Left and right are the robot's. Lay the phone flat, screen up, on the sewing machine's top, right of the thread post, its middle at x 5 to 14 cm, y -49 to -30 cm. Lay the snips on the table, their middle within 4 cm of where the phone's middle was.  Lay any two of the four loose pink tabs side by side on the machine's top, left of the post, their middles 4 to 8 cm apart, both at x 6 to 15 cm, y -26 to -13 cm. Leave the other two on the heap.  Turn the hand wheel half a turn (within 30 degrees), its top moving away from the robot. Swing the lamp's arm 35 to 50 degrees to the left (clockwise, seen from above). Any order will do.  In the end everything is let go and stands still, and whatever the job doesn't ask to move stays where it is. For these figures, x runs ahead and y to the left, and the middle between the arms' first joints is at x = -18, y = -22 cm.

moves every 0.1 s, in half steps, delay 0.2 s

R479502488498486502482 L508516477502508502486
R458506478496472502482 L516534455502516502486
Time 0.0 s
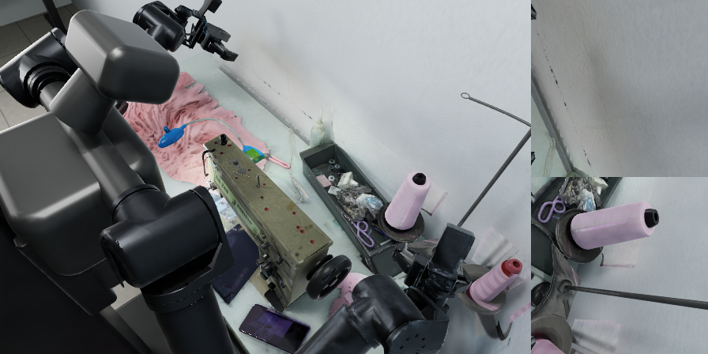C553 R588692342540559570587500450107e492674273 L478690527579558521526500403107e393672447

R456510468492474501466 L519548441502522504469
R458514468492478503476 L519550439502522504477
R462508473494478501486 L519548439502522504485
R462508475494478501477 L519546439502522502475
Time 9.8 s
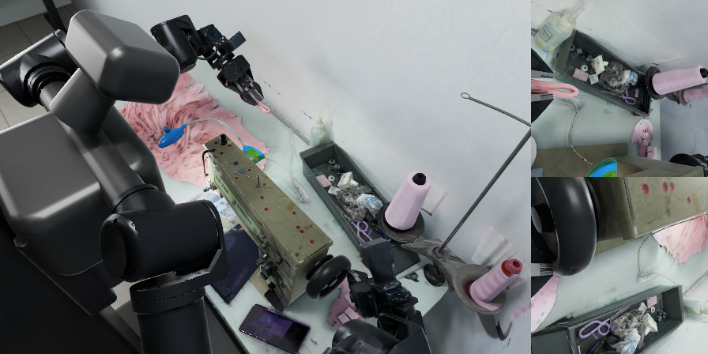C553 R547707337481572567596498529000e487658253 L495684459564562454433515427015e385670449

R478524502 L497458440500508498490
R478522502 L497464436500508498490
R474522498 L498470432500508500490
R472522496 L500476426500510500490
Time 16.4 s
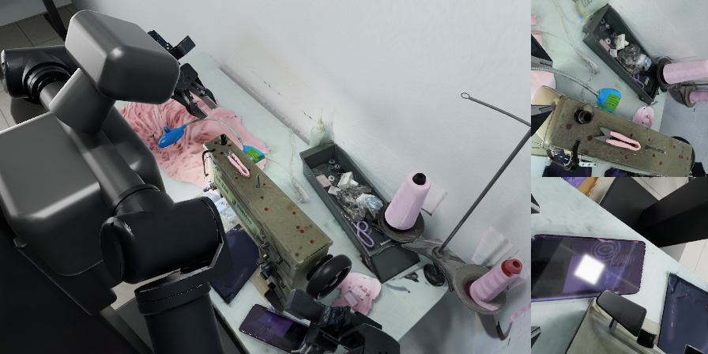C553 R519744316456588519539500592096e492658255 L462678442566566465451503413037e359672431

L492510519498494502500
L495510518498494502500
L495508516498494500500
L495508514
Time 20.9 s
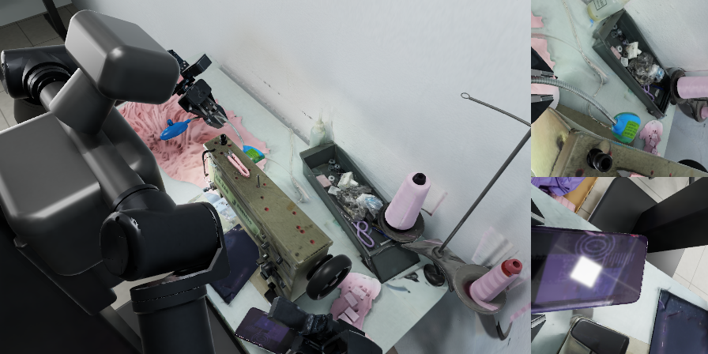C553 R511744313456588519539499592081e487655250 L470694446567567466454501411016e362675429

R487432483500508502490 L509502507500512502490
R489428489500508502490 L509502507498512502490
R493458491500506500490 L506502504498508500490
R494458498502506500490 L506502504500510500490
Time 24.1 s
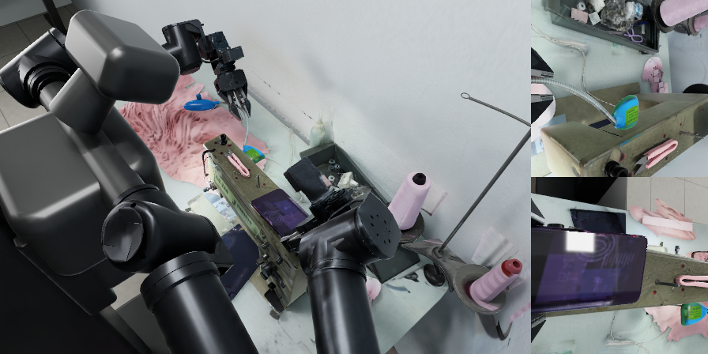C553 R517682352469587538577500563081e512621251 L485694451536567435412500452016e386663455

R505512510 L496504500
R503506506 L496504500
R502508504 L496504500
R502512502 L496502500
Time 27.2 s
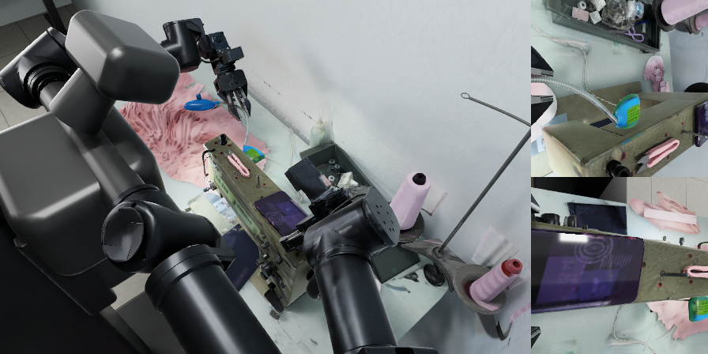C553 R517686355469587537579501562095e518616256 L484695451535567435412500453026e385660458

R466470547498498496484 L504496500
R466478549497498494474 L495482514
R461482553497498494477 L488466525
R462486551496498496484 L487462533e488470519
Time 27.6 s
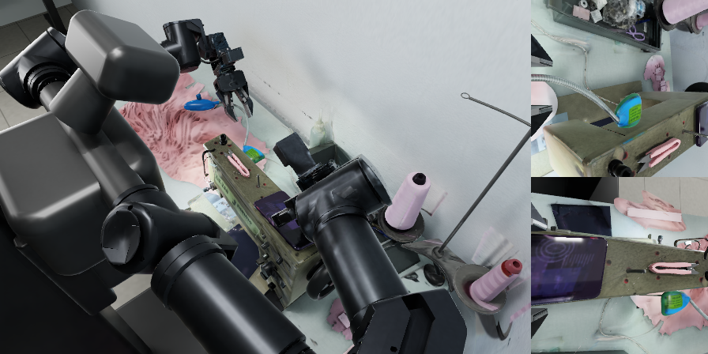C553 R511678363471588538580501560069e525607265 L484695452535567434412499453037e384659459

R462488551496498496486 L487458535e488466521
R459490553496498496490 L481456539
R462492551496498498493 L483456537
R459492553496500498500 L485460535
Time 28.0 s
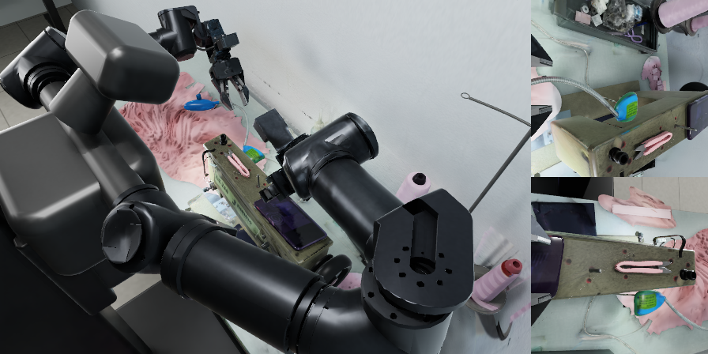C553 R503675375473589537581500559044e533595281 L481687457534567434412499453037e382654462

R457490555 L487464531
R457490555498498498500 L488466529
R459494553496500498500e495464590 L495478518e491472513
R462498549e491468584 L499490508e493474511
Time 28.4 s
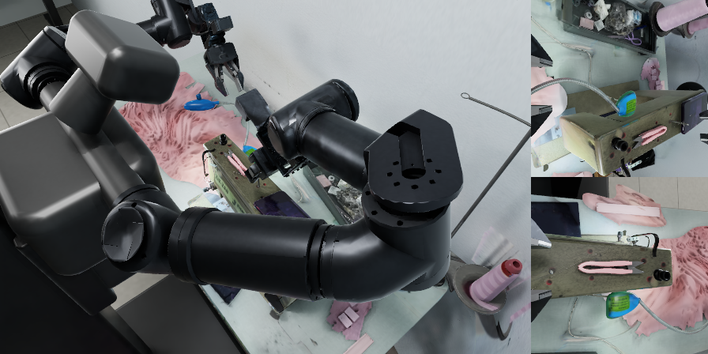C553 R495673385475590535581500558040e535587299 L477680464534567434412499453037e381650464

R470498542
R477498534
R482498523498500498500
R485502517
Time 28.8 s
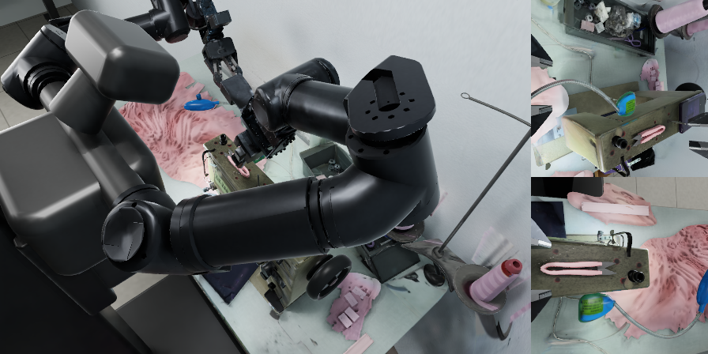C553 R488672395475591534581500558040e534582314 L477678465535567434412499453037e380647465

R489506515 Le496486506
R489506513 Le495484508
R489506511
R491504511
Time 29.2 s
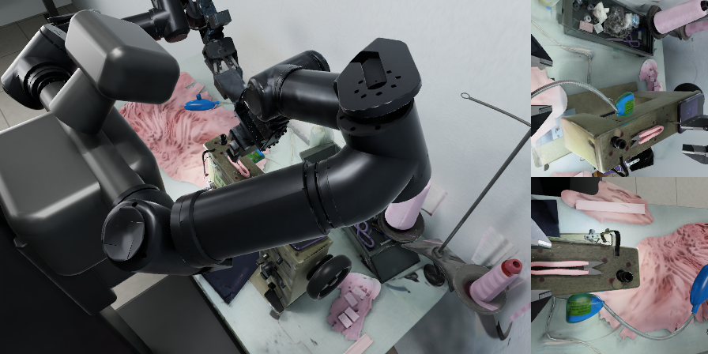C553 R485672398476591533582500558040e533581320 L477678465535567434412500453037e380646466

R491504511
R491504511
R491504509
R496504504
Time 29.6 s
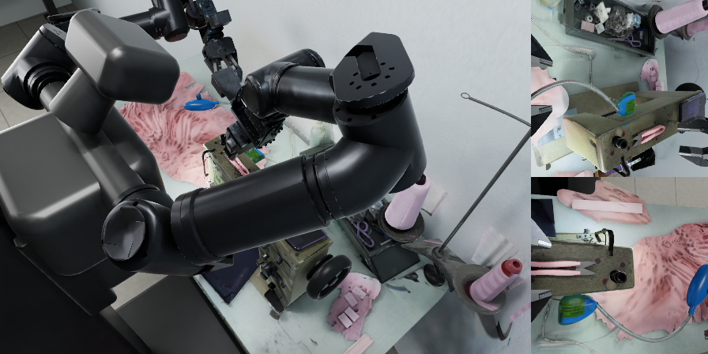C553 R483673401476591533582500558040e532581323 L477678465535567434412500453037e379645466

Le496488504
Le498490504
hold
hold
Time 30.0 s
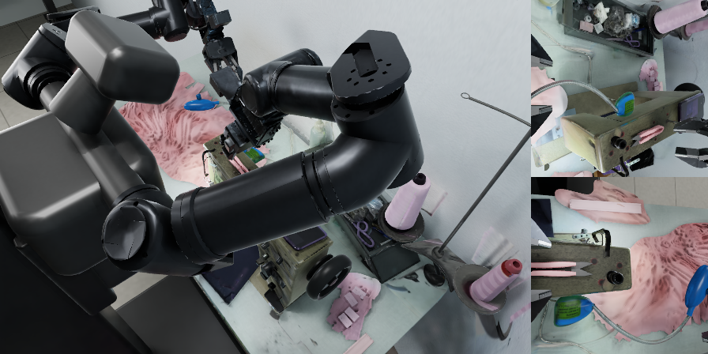C553 R483674401476591533581500558040e532581325 L477678465535566434412500453037e379644467

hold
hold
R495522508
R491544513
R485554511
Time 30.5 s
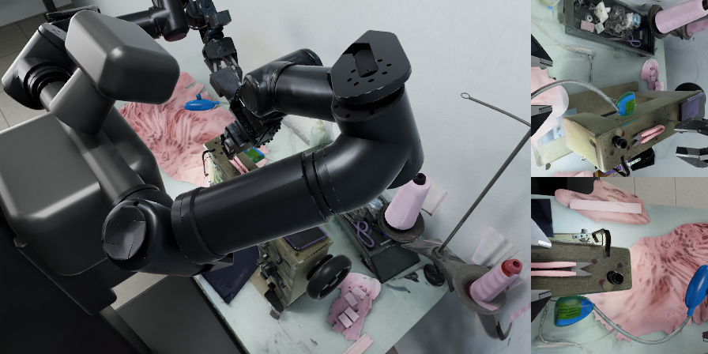C553 R483674402476591534581500558040e532582325 L477678465535567434412500453037e379644467

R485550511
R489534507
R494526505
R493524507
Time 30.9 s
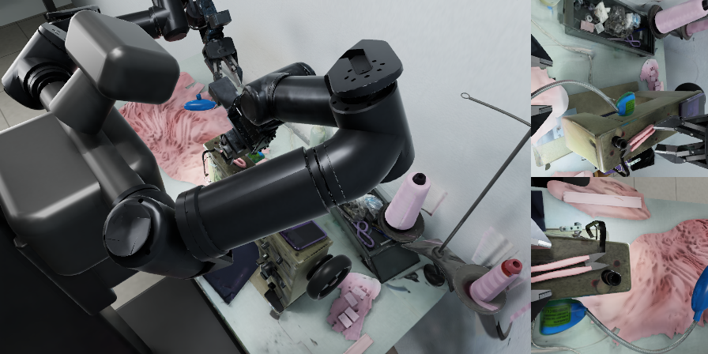C553 R481683405476591534581500558040e533587331 L477678465535567434412500453037e379644467

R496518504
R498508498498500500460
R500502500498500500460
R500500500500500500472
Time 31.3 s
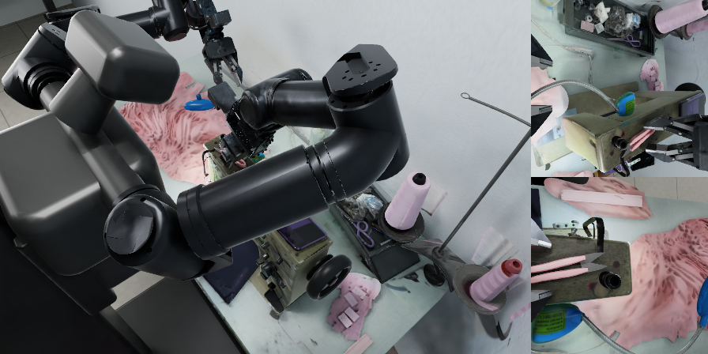C553 R480687406476591533581500558034e533589334 L477678465535567434412500453037e379644467

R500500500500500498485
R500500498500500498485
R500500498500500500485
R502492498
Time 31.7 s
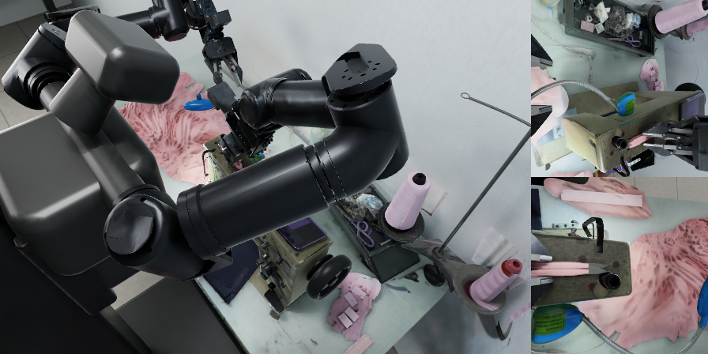C553 R479687406476591533582500558015e533589334 L477678465535567434412500453037e379644467

R502486496
R502474498
R502464498
R502474500
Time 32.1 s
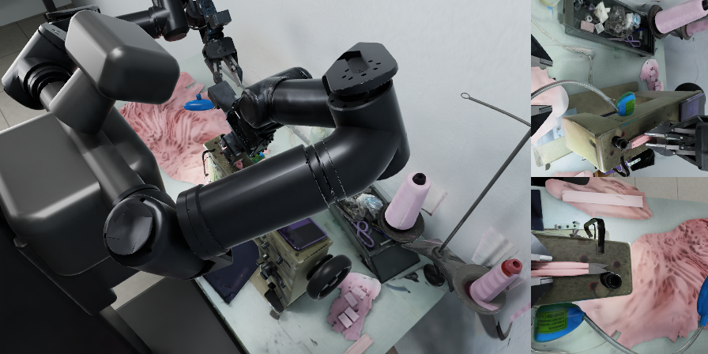C553 R480685405476591533582500558015e533588334 L477678465535567434412500453037e379644467

R502488502
R500498500
hold
R512480479498500498490
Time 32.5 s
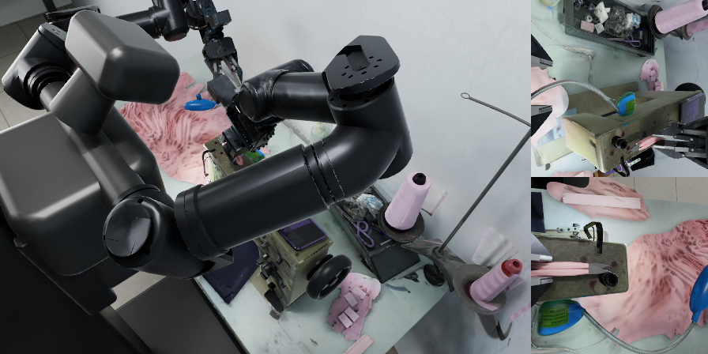C553 R480682405476591533582500558015e532585331 L477678465535567434412500453037e379644467

R523462460
R539444445500498498490
R548438434
R547454438
R541472441
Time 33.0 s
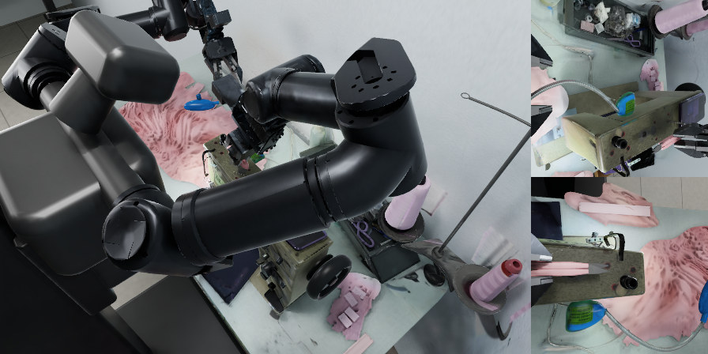C553 R485674396476592531581501559015e533582320 L477678465535567434412500453037e379644467

R535484443
R535492443
R535498439502500500490
R529500442
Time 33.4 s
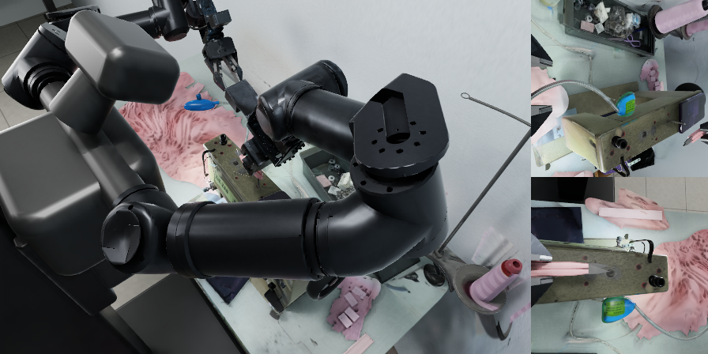C553 R493669383477592531581500559015e533582301 L477678465535567434412500453037e379644467

R529502442502500502490
R529506440504500504490
R525508446
R523510446502500502490
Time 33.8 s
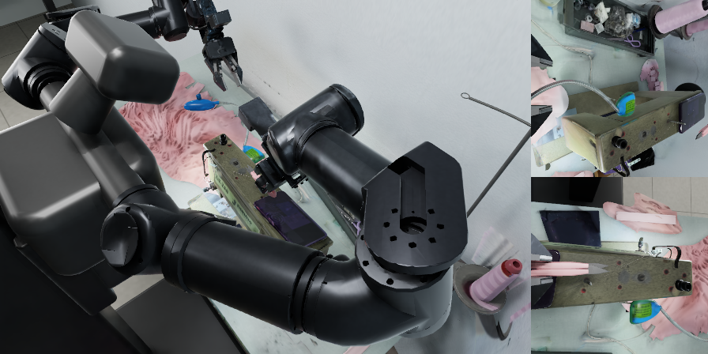C553 R500670371476592532580500561015e532590283 L477678465535567434412500453037e379644467

R525512440502498502490
R518510447
R514512447504500504490
R515516439
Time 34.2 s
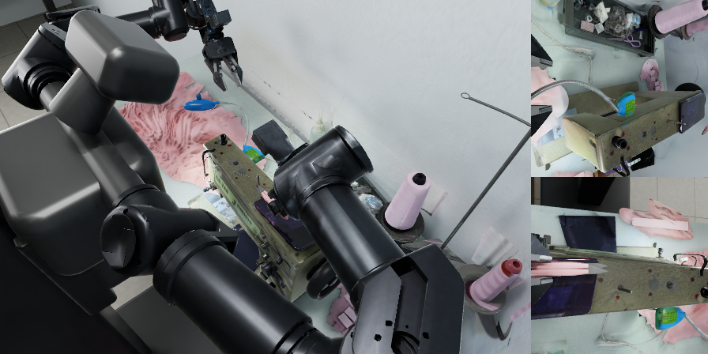C553 R506672359475591532579500562015e525603265 L477678465535567434412500453037e379644467

R508516447503500506490
R502520446503500506490
R501524436
R497522442501502506490
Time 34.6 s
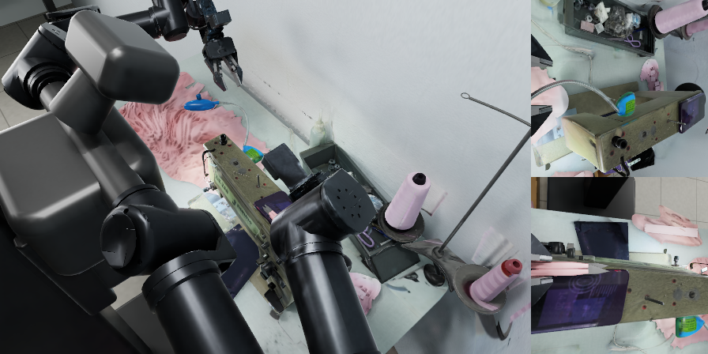C553 R510674348474591533577500563015e511621251 L477678465535567434412500453037e379644467

R495526441
R497528436500500504490
R493526441
R491534445500500502490
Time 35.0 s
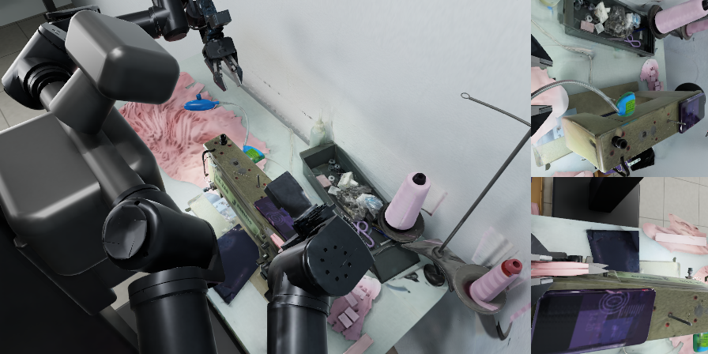C553 R510679336472590533576500565015e492631242 L477678465535567434412500453037e379644467

R487542443e411508483
R486540447e427504490
R489548461
R493562465
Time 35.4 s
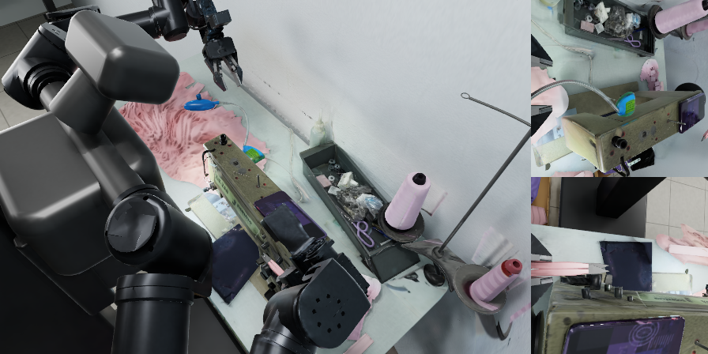C553 R509685325472590533575500566015e476632237 L477678465535567434412500453037e379644467

R491562469
R490564475498502502490
R492568481
R491568483498500502490
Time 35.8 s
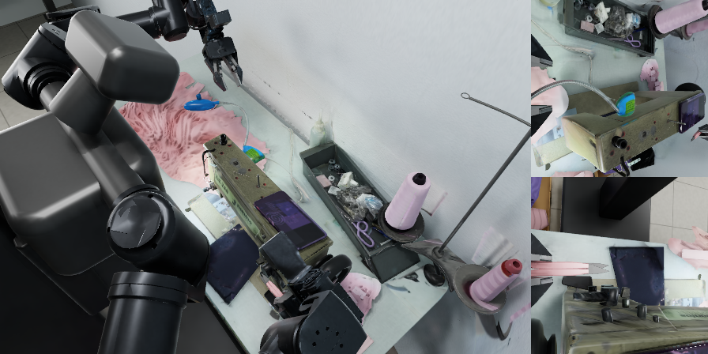C553 R508697319472590533576500565015e469631236 L477678465535567434412500453037e379644467

R491570487
R491574491498500500490
R489574493
R492544497
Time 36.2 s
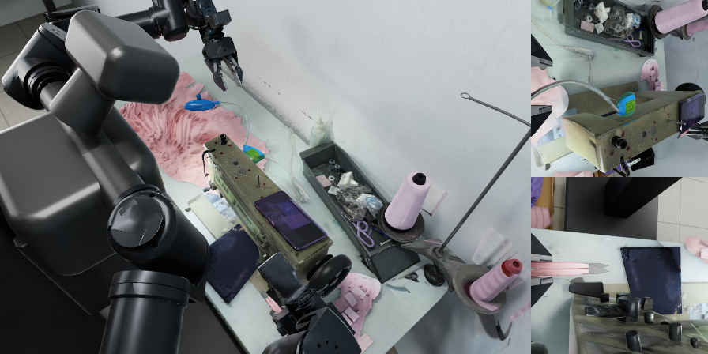C553 R508711316473591533577500564015e470631236 L477678465535567434412500453037e379644467

R494544500
R496560502
R492572499498500500490
R494546501
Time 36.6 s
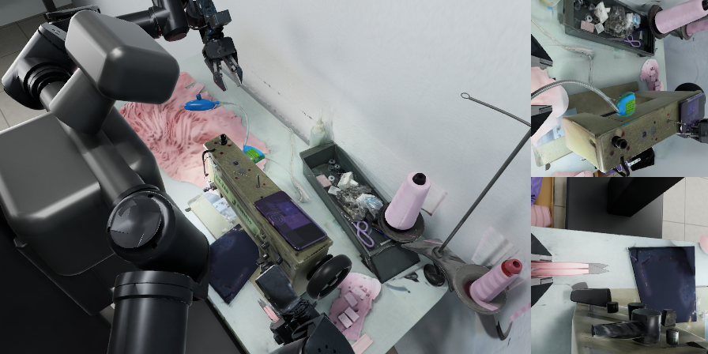C553 R506722315473591532577500564015e474632237 L477678465535567434412500453037e379644467

R496546504e517524509
R501560506e523530514
R499566508
R501544508
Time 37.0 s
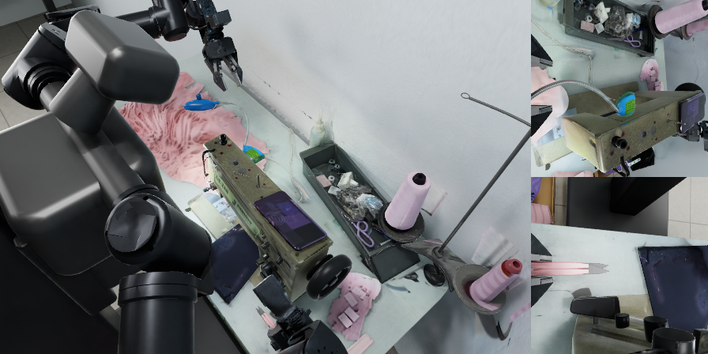C553 R505734315474591531577500564015e479636239 L477678465535567434412500453037e379644467

R505536510500502500490
R509534511
R509534509500502498490
R507526509
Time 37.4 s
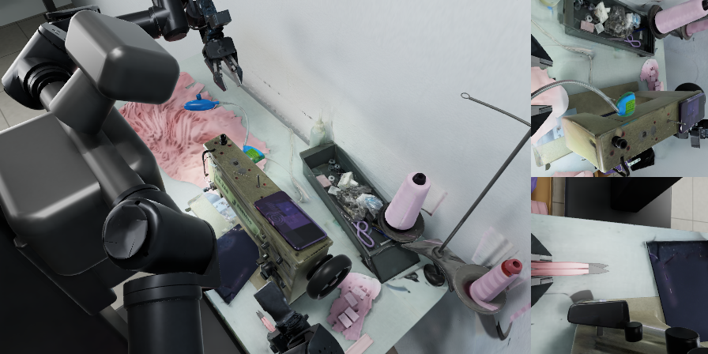C553 R505744316474591531578501563015e482641242 L477678465535567434412500453037e379644467

R505520508500502498490
R505516506
R504514504
R504514504
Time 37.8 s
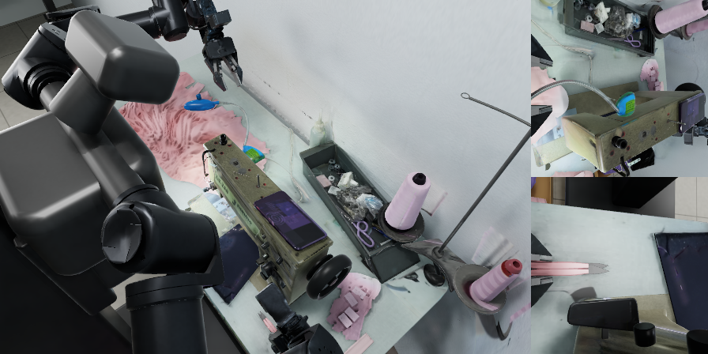C553 R506749317475592531578500562015e484645244 L477678465535567434412500453037e379644467

R502514504
R502512502
R502510502
R502504502502502500525
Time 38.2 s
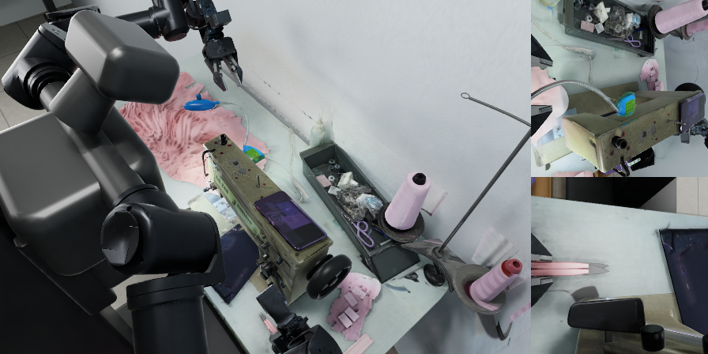C553 R507752317475592531578500562015e484647245 L477678465535567434412500453037e379644467

R500500504502500500525
R500500502500500500521
R500500500500500500506
hold
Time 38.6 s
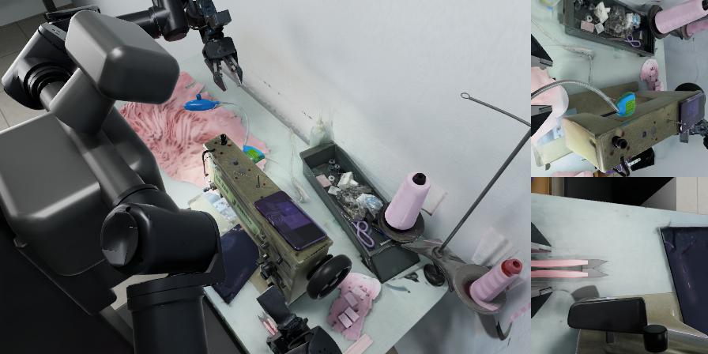C553 R507753318475592532579500562036e484647245 L477678465535567434412500453037e379644467

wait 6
R506476497502506502500
R513454493506512502500
R521458488508524505500
R523472488509534507500
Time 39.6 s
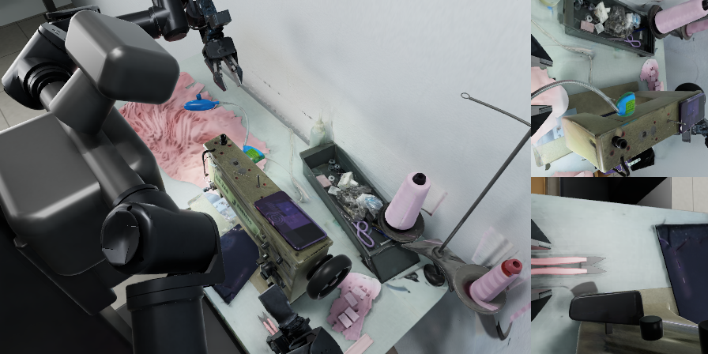C553 R508749318475591534581499559039e483646244 L477678465535567434412500453037e379644467

R525484490510538505500
R527488492508538505500
R526490496508538505500
R528490500510538503500
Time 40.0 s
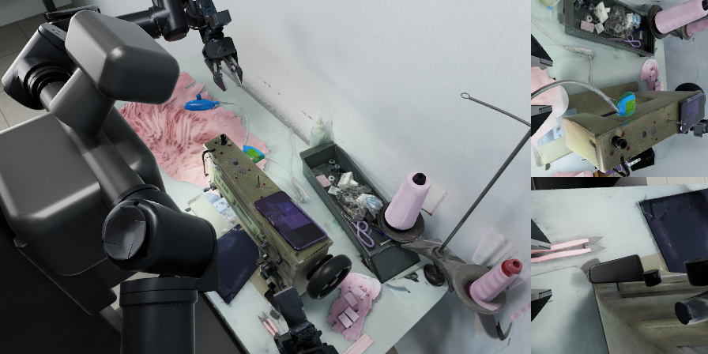C553 R513744317481587546592499539039e475644242 L477678465535567434412500453037e379644467

R526492502510540501500
R528492500508540501500
R526492502508538501505
R530492504508538501505
